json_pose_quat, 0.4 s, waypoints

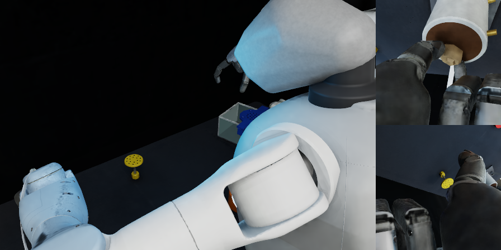R 449 -224 300, -11 16 -98, -98 15 13, 95, tips -67 -39 198, -70 -150 199, -27 -76 98, -7 -80 92, 11 -87 83. L 513 383 108, 8 -15 -98, 89 45 0, 22, tips -46 81 195, -46 113 196, -22 76 100, -3 78 94, 16 85 83. Camera -194 547 797, 63 -56 -55, -66 -75 0
{"right": {"position": [0.449, -0.224, 0.300], "rotation": [0.009, -0.645, 0.758, 0.095], "gripper": 0.095, "thumb": [-0.067, -0.039, 0.198], "index": [-0.070, -0.150, 0.199], "middle": [-0.027, -0.076, 0.098], "ring": [-0.007, -0.080, 0.092], "little": [0.011, -0.087, 0.083]}, "left": {"position": [0.513, 0.383, 0.108], "rotation": [0.075, 0.523, 0.848, -0.044], "gripper": 0.022, "thumb": [-0.046, 0.081, 0.195], "index": [-0.046, 0.113, 0.196], "middle": [-0.022, 0.076, 0.100], "ring": [-0.003, 0.078, 0.094], "little": [0.016, 0.085, 0.083]}}

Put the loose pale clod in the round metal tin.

{"right": {"position": [0.449, -0.224, 0.301]}, "left": {"position": [0.506, 0.373, 0.146], "rotation": [0.074, 0.538, 0.838, -0.046], "gripper": 0.014, "thumb": [-0.046, 0.080, 0.195]}}
